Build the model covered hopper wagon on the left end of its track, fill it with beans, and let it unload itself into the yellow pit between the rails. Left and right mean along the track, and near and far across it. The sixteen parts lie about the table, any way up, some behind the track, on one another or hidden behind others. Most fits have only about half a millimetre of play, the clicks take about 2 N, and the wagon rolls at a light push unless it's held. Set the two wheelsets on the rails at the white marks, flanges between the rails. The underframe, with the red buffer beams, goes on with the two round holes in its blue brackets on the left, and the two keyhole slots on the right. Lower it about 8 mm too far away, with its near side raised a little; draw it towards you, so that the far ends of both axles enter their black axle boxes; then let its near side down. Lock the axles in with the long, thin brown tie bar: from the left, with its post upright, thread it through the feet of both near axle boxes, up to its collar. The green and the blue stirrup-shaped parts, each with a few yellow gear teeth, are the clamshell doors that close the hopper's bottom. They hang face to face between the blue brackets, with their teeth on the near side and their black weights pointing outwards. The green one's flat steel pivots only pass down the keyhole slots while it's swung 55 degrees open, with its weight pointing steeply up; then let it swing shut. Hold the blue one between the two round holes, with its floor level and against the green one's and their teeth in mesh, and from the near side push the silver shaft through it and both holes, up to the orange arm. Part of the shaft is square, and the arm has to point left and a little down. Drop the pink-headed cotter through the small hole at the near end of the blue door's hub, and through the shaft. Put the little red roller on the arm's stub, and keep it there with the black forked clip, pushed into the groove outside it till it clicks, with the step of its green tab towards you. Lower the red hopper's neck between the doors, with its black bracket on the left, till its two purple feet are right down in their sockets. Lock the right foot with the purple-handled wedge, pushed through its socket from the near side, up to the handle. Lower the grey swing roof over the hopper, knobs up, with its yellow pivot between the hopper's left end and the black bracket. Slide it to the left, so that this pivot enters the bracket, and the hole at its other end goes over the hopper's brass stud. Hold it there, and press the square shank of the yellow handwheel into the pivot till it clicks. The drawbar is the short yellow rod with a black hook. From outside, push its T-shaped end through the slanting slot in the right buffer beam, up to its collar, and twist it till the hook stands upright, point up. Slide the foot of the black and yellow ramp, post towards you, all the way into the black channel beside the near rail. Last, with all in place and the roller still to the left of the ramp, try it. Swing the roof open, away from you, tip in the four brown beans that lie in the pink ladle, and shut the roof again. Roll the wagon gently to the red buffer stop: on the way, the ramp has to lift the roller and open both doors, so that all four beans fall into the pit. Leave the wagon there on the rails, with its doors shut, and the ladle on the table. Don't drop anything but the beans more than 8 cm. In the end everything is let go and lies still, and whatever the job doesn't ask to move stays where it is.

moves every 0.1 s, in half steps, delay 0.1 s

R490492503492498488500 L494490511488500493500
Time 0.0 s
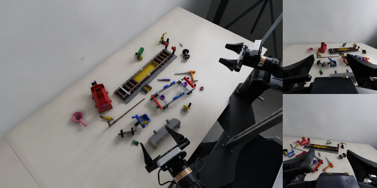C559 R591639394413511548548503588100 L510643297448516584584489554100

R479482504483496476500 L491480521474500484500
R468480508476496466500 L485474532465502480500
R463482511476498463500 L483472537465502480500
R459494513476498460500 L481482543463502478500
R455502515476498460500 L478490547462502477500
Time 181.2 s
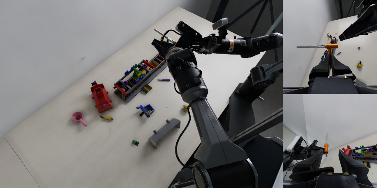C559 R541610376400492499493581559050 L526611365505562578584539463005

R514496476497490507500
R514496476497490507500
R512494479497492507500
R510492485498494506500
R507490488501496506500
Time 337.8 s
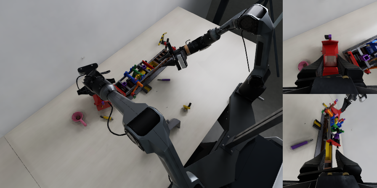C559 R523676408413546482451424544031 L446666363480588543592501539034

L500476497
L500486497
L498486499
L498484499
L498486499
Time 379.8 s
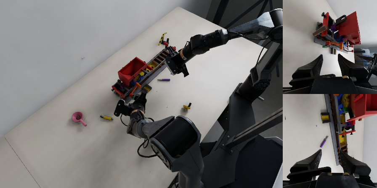C559 R532671394464591521450462578056 L494676351499557582537424553047

R514522501465532518500
R515524504467532519500
R515524504468532518500
R513524506468532518500
R512524507471532517500
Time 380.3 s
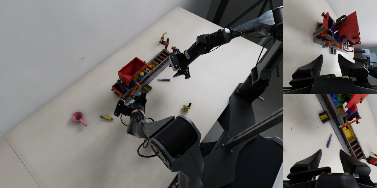C559 R538677393460591506475483595056 L494676351499557582537424553047

R505514509480524515500
R504512511484520513500
R504510511488518511500
R504512511488516511500
R501508511493514509500
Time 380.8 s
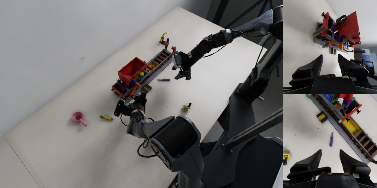C559 R541680393455589499490496599056 L494676351499557582537424553047

R502510514494512508500
R502512514495512506500
R504514514495512506500
R506516515495512506500
R503514515498510503500
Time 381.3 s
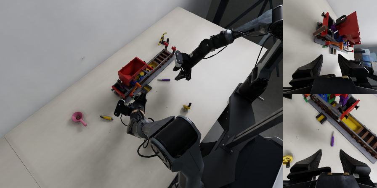C559 R542681393451587496496503600056 L494676351499557582537424553047

R502510514502506501500
R502510514503506500500
R502510514
R502510514
R502510514
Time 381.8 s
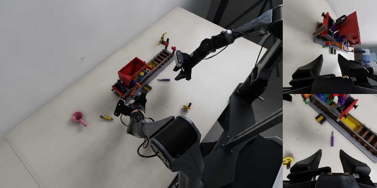C559 R542681393450586496498503600056 L494676351499557582537424553047

R503510512
R504508508
R502504504
hold
hold
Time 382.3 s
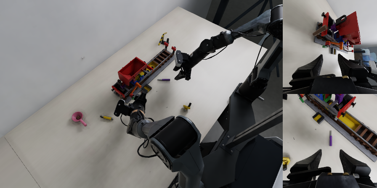C559 R542683395450587498499502600056 L494676351499557582537424553047

hold
R488512498500498500472
R480526497501498498472
R470532496501498498485
R463526498
R466516498
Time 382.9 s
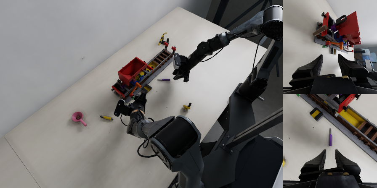C559 R540689395453588498500503600029 L494676351499557582537424553047

R471512498
R474510497
R475510496
R478504495
R478502495
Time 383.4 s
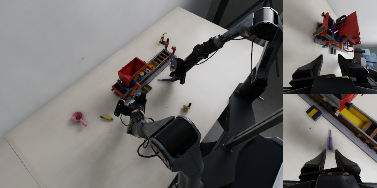C559 R538693395453588498500503600029 L494676351499557582537424553047

R478502495
R475502496
R475502496502496504500
R479498494
R484494495
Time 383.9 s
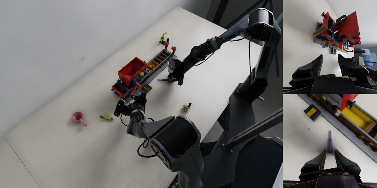C559 R536695395452588498500502600029 L494676351499557582537424553047

R487492494
R487494494
R487492494
R488492496
R491494495
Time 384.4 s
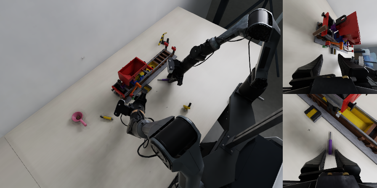C559 R535695395452588498499502600029 L494676351499557582537424553047

R494496498
R497498498
hold
hold
hold
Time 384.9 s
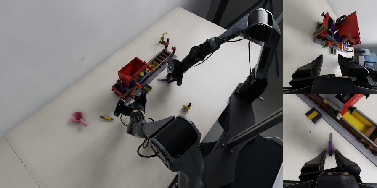C559 R534694394451587498498501600029 L494676351499557582537424553047

hold
R500500500500500500471
R500500500500500500471
R500500500500500500486
R500500500500500500492
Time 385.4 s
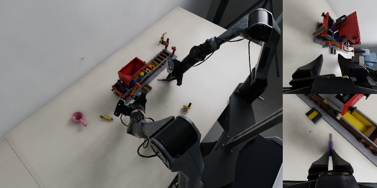C559 R534694394451587498498501600009 L494676351499557582537424553047

R500500500500500500492
R500500500500500500492
R503492500
R504482498498502499492
R504464498
R500446500
R497428498
R498420496499498502492
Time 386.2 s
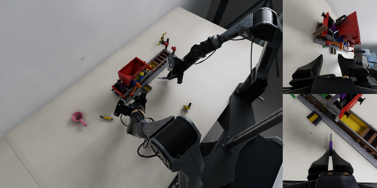C559 R534688395451587499500501600009 L494676351499557582537424553047

R502442497
R504468498
R503488500
R502492501
R502492501
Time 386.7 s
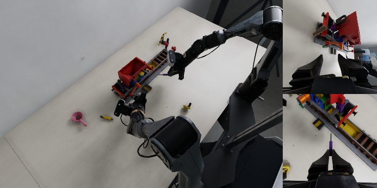C559 R534682394452587497498502600009 L494676351499557582537424553047

R500492500
R500494500
hold
hold
hold
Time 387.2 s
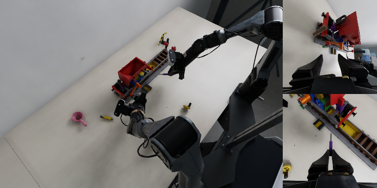C559 R534681394451587497498502600009 L494676351499557582537424553047

hold
R493486497500506500492
R488470493500512500492
R482462491500520500492
R480462489502522501492
R480466489500524500492
R480468489500524500492
